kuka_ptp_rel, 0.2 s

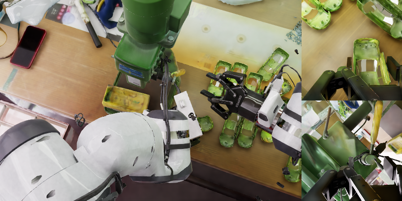R joints 10 -19 -16 -167 107 123 158, 419 -166 231, 56 78 -28, -66 22 -72, 53. L joints -50 24 -3 -130 -142 162 -24, 341 -157 39, 22 -65 -73, -95 -32 0, 60. Camera 104 0 1097, 29 0 -96, -1 -100 0

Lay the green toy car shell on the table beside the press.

R: GRIP(51.8)
L: PTP_REL {A1 0.19, A2 -0.73, A3 -0.14, A4 -0.53, A5 0.40, A6 0.13, A7 -0.37}
L: GRIP(75.7)
